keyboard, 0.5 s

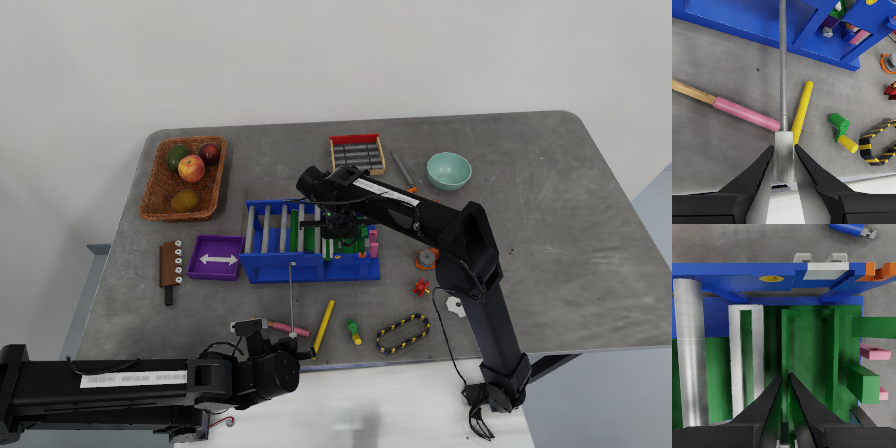R -2 770 498, 0 97 25, 100 -1 3, 5. L -103 778 245, 30 71 64, 91 -40 2, 14. Camera 865, -1 82 57, 100 1 0

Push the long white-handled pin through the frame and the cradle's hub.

R> x5 L> a3 r11 s4 i3 q1 l1 x14
